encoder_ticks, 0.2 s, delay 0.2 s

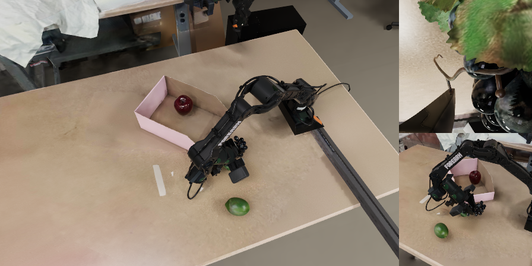R joints 18 147 102 -89 -3 14, 271 101 52, -67 -17 -72, 10 -99 14, 35. Camera 535 447 878, -16 -50 -85, -95 31 0
2258,3718,3206,1038,2011,2213,35

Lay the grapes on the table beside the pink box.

2258,3705,3219,1031,2012,2215,35
